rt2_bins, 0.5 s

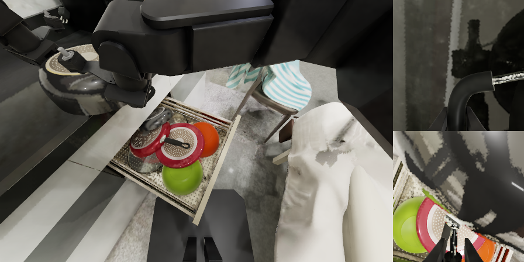R 443 183 84, 19 36 -91, 98 -8 17, 16. L 578 449 75, 20 5 -98, -34 -93 -12, 15. Base. Camera 219 23 323, 50 0 -87, 0 -100 0

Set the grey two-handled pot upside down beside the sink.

0 128 128 128 128 128 128 255 128 128 128 128 128 128 255 123 135 138
